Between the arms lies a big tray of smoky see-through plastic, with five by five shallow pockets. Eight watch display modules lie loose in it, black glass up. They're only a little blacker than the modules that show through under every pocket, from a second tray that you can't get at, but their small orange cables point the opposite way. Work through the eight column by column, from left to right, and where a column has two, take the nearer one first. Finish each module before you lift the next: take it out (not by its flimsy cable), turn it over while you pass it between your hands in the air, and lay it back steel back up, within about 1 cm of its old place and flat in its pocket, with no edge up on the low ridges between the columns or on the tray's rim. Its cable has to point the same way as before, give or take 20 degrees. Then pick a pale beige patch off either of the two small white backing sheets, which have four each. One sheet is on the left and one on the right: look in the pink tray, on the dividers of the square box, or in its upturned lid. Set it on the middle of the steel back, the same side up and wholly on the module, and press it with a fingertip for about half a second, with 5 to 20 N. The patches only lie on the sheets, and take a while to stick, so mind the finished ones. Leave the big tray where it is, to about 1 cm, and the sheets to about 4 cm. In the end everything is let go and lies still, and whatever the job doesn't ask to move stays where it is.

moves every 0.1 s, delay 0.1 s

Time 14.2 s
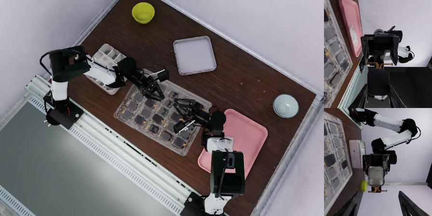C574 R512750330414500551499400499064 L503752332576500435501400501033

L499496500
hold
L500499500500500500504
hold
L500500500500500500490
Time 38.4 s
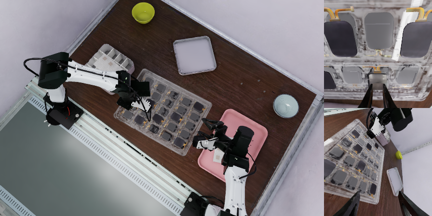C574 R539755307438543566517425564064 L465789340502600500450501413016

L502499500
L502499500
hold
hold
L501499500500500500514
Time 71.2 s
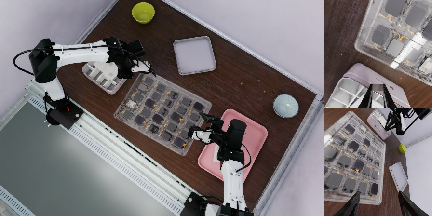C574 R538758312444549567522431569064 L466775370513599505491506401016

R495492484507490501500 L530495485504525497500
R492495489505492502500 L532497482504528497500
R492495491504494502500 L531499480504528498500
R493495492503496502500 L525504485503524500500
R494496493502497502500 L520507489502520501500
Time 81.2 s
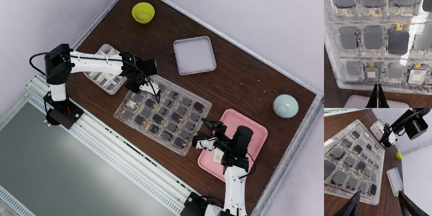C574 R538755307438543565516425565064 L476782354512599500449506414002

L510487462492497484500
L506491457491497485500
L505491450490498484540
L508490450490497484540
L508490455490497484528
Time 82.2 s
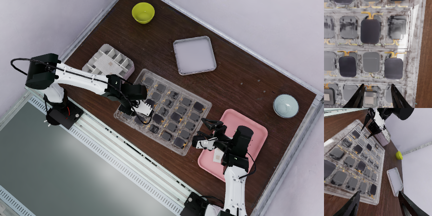C574 R538755307438543565516425565064 L473785329529595488451503413043

L508490482495498492500
L508491486495498493500
L506493488496498494500
L506494490496499495500
L505496490497499496500
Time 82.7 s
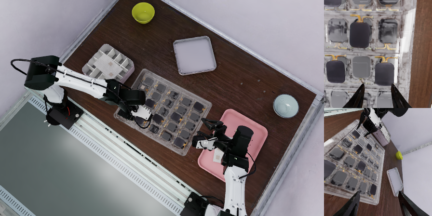C574 R538755307438543565516425565064 L473787325531594486452502412043

L504497490497500497500
L504497491497500497500
L504497493497500497500
L504496494497499497500
L504496494497500497500
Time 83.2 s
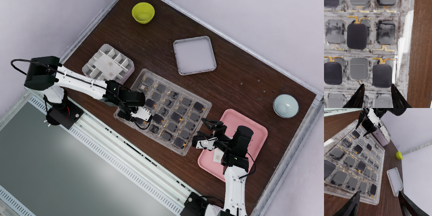C574 R538755307438543565516425565064 L473787324532594485452502412043

L504496494497500497500
L504496494497500497500
L503495495498500498500
L503495496
L502496497
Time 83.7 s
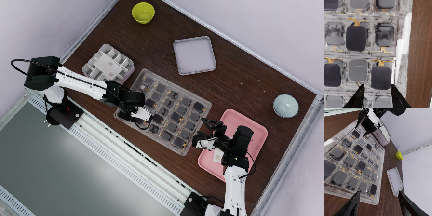C574 R538755307438543565516425565064 L473787323533593483453501412043

L502496499
L502496500
L502496500
L502496500
L502496500
L502497500
L502497500
L502498500
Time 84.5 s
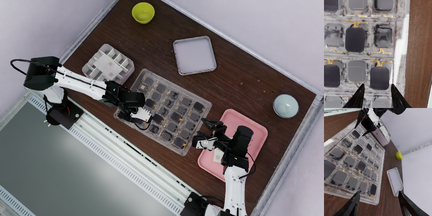C574 R538755307438543565516425565064 L473787322533593483453501412043

L501498500
L501498500
L501499500
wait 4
L501503501500499501500
L501506501500499502500
L501507501
L499511502500499504500
L497515502500499505500
L496516502501499505500
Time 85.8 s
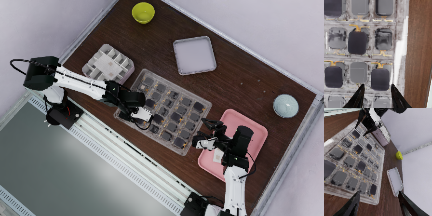C574 R538755307438543565516425565064 L474786322534592483453501412043

L495517502501499506500
L495516502501499506500
L495515502501499505500
L495514502501499505500
L495512502500499504500
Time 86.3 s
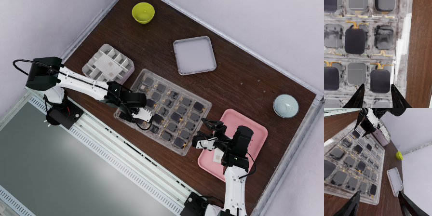C574 R538755307438543565516425565064 L474788322532593483453500412043

L496511502500499504500
L496512502501500504500
L495512502501500504500
L496510502501500504500
L497506502
L498502502
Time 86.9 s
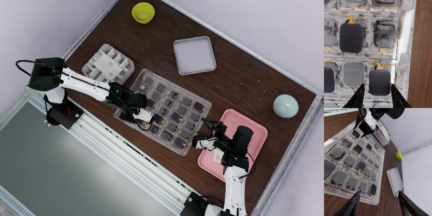C574 R538755307438543565516425565064 L473790322530594483453499412043

L498501501
L498501501
L498501501
L499501501
L499501501
L499501501
L499501501
L498501501
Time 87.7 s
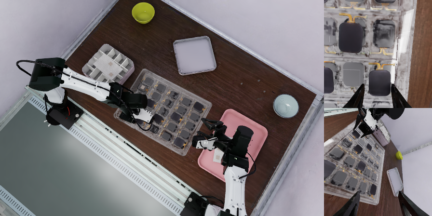C574 R538755307438543565516425565064 L473790322529594483453499412043

hold
hold
L498501501
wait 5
L498502500
L498504500
L498504500
L498503501
L498503501
L498504500
L498504500
L498503500
L498503501
L498503500
L498503500500500501482
L498503500500500501482
L498503500500500501488
L498503500500500501493
L497503500500500501493
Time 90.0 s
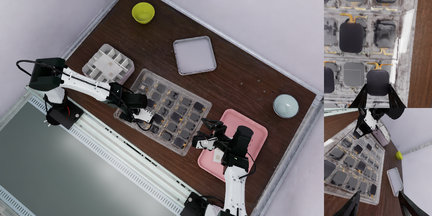C574 R538755307438543565516425564064 L474790322529594484453499412033

L498503500500500501493
L498503500
L498503500
L499498500499500499490
L500493500499500498490
L503482500498499494490
L506471500497499491504
L511461501493497489500
L518451501490496486490
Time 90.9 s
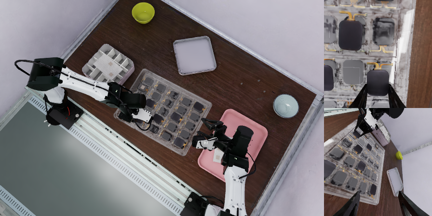C574 R538755307438543565516425564064 L472789323530594484454499411033

L523452501483493487490
L524455499478492489490
L525459497474491492504
L528458495472490492500
L530456494470491491490
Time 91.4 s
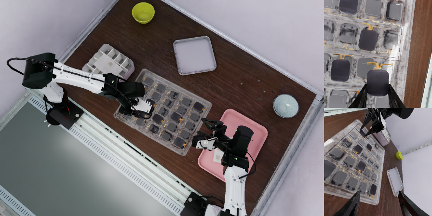C574 R538755307438543565516425564064 L475782326537589473463488408033

L530458493470491492490
L529460494469491493504
L531460494469491492500
L532458495469491491490
L533456496470491490490
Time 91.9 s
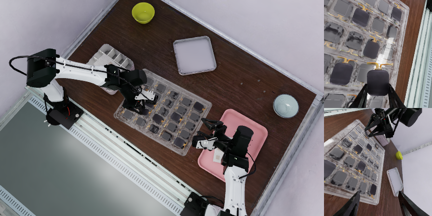C574 R538755307438543565516425564064 L479778327541579454477460411033

R497500502502498500500 L533455496470491490490
R494499504504497499500 L533454497470491490504
R488498509508495499500 L533453498470491490500
R484497514512493499500 L532453499470491490490
R477498519517490499500 L530454500470492490490
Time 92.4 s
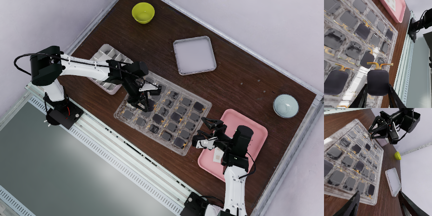C574 R538754308437541566515423562064 L485772328549563440491435424033

R473497521520488500500 L528455500470492490490
R471494523523487501500 L525458501470492491504
R471489524525487501500 L522460501471493492500
R471486525526487500500 L522459502471493492490
R470484524527487500500 L522457503472493491490
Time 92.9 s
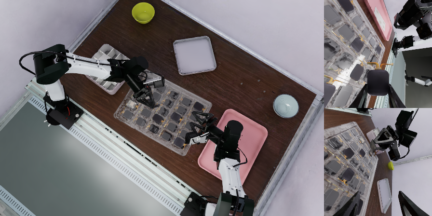C574 R529756316429529565506412546064 L492766330560542432501415447033

R470483523527486500500 L521456503472493490490
R470481524528486500500 L520455504472493490504
R471478525529487500500 L520454504473493490500
R471476525530487500500 L519452504474493490490
R471477522526489500492 L517452504476494489490
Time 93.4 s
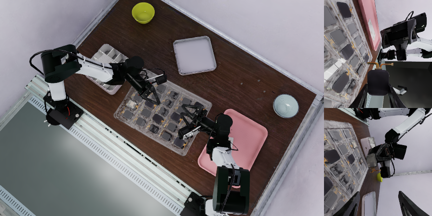C574 R519755324420513558501403523064 L498762331570522432508403477033

R473479519522491500492 L514454504479494489490
R480482513516494500494 L511459503485496489504
R482486511511496500500 L508464502491497490500
R485491509507498500500 L505468502496498490490
R485495510505498501500 L504472501499499491490
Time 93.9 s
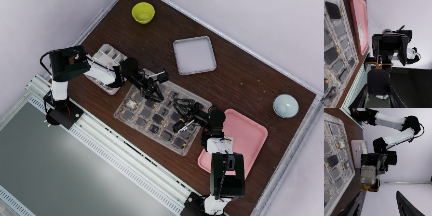C574 R512751330415503552498400503056 L502757333575506434507400499033

R486497509504499501500 L503476501500499492490
R489498510 L503478501501500492504
R490497510 L503479500501500492500
R489496510 L502482500501500493490
R489497511 L502485500501500494490
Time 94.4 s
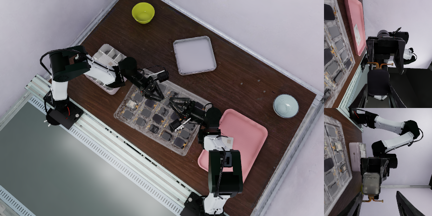C574 R507750331413501549498400500056 L502754333576502434504400501033

R491499510 L502488500501500496490
R495499509 L502490500501500497504
R497499508 L502492500
R498499507 L502494500501500498490
R498499507 L501498500
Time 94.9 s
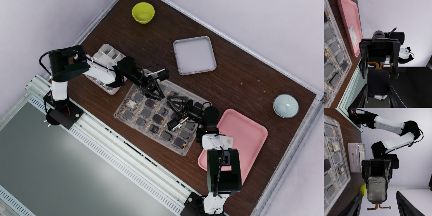C574 R506750332413501549498400499056 L503751333576500435500400500033

R498499507
R498499506 L500502500500500501504
R498499504 L500502500
R499498502 L500502500500500501490
L500502500
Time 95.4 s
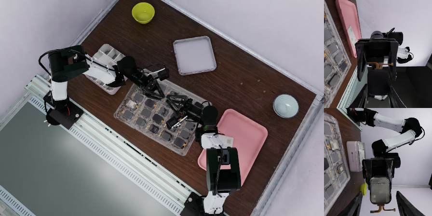C574 R505750334414500550499400499056 L503750333576499435499400500033

L500502500
L500502500500500501504
L500502500
L500502500500500501490
hold
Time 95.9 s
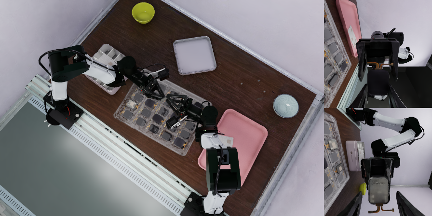C574 R505750334414500551499400499056 L503750333576499435500400500033

hold
L500500499500500500504
hold
L500500500500500499490
hold
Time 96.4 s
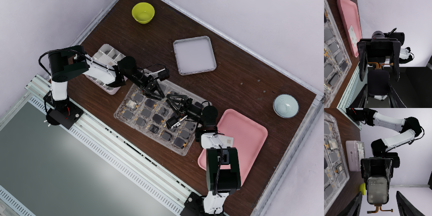C574 R505750334414500551499400499056 L503750333576500435500400500033

L500500500500500500504
hold
R500500499500500500470 L500500501500500499490
R500500500500500500470 L500500503
R500500500500500500480 L500500503
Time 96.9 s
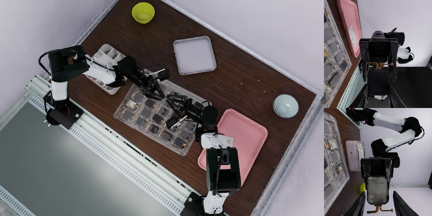C574 R505750334414500551499400499040 L503750333576500435500400500033

R500499500501500500493 L500501502500500500504
R500499500501500500493
R500499500501500500493 L500501501500500500490
L500501501500500500514
L500501501500500500513
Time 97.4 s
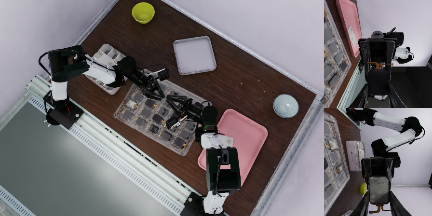C574 R505750334414500551499400499033 L503750333576500435500400500033

L500501500500500500511
hold
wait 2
L496502503
L493502506
R499503500497501500490 L486503512501500502500
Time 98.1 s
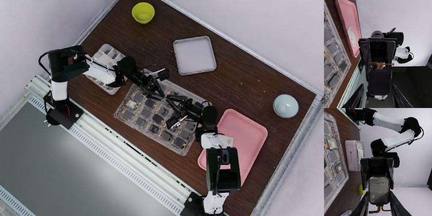C574 R505749334414499551499400498033 L503750333576499435499400500045

R497504499495502500490 L478504518502500504500
R493508498490504500490 L469507521506500507500
R491511497485507500490 L463508521509501510500
R488513495479510501490 L461511520513502515500
R488513493475512501490 L460519519515503520500
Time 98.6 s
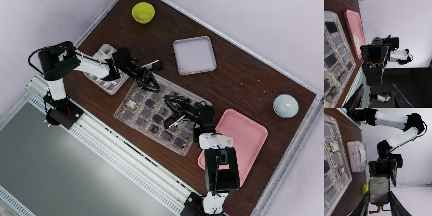C574 R502752334415503553499400505033 L497748343579504438500400493045

R488513492473514502490 L459527517516503524500
R490516493471515502490 L459529517516503526500
R491521493470516502490 L456530517517502527486
R492523493469516501490 L452529519518501528486
R492523492469516501490 L450527520519501528491
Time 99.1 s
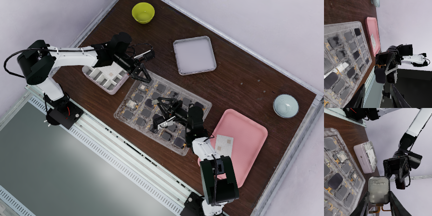C574 R495755333422518561503405532033 L488750353577531444517406472037

R492521491469516501490 L449526519519501528500
R492518492470516501490 L449526516518501528500
R492515494471516502490 L449525515517501527500
R491511495473516502490 L450520516517500526500
R491509495473516502490 L452516519518500524500
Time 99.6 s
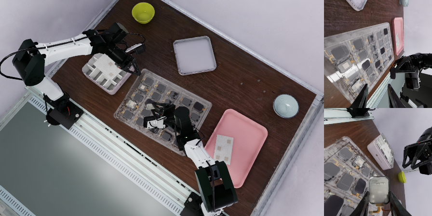C574 R489764330432540562511422562033 L475756363566562458541423450032

R491509494473516502490 L453514520518500524500
R491509493473516502490 L453513521519500524500
R491511492472516502490 L453512521519499524500
R491515491471516501490 L453512521519499524500
R490519490471516501490 L453510522519499523500
